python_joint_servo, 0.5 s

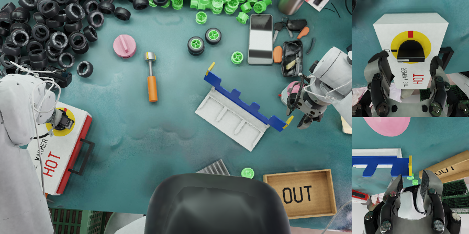R joints -4 -40 -10 -78 28 57 68, 393 -279 127, -24 15 -96, -53 -85 0, 34. L joints 145 75 -80 -100 -57 -12 -11, 342 373 109, 0 0 -100, -27 -96 0, 71. Camera 167 31 1299, 17 1 -99, 7 -100 0
right.servo_j([-0.074, -0.701, -0.173, -1.368, 0.489, 0.998, 1.180])
right.gripper.move(0.034)
left.servo_j([2.539, 1.311, -1.396, -1.747, -0.997, -0.218, -0.187])
left.gripper.move(0.071)

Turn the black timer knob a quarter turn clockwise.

left.servo_j([2.569, 1.311, -1.406, -1.727, -1.000, -0.212, -0.180])
left.gripper.move(0.030)
